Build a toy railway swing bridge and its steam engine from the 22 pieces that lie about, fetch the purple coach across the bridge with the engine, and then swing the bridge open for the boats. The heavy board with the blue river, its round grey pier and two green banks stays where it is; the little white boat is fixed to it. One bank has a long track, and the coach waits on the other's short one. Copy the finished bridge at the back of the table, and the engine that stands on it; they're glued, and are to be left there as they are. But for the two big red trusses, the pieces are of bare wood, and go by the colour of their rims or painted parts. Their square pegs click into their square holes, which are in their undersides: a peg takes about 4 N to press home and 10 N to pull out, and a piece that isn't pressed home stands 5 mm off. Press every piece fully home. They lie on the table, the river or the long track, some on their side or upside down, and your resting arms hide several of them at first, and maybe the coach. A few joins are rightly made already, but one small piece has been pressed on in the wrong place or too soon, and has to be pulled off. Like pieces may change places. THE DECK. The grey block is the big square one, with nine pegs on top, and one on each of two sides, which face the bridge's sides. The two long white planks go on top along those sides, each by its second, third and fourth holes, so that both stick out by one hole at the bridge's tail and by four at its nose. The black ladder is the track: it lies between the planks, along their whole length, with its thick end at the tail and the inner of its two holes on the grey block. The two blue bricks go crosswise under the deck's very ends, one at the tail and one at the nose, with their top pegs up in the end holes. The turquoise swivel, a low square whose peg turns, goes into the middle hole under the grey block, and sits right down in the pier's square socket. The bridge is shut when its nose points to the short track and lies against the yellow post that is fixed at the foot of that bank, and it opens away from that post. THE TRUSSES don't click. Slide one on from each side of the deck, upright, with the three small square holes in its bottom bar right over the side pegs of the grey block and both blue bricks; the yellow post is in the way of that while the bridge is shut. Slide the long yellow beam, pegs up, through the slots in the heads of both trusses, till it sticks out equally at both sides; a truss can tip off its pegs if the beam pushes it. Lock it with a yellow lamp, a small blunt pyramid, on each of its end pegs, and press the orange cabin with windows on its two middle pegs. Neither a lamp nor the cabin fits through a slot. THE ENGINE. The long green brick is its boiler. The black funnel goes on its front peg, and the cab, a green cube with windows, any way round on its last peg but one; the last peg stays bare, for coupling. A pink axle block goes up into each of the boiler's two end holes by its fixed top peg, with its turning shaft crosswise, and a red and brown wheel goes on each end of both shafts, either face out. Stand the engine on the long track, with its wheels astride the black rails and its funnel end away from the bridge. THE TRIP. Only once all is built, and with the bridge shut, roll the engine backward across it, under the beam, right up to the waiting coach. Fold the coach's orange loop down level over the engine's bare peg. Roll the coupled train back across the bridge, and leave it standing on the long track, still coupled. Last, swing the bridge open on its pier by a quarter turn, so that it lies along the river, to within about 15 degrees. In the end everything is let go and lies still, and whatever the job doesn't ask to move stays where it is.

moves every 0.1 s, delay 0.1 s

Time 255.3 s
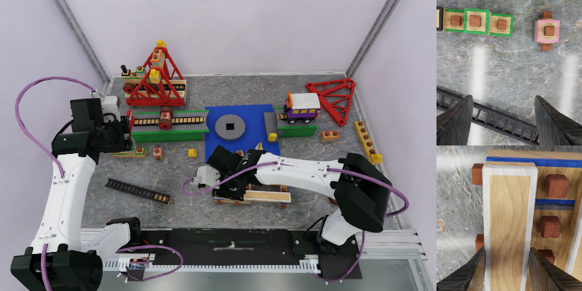C561 R509699315467594502508501600031 L424663348497576564600500505044

hold
hold
hold
hold
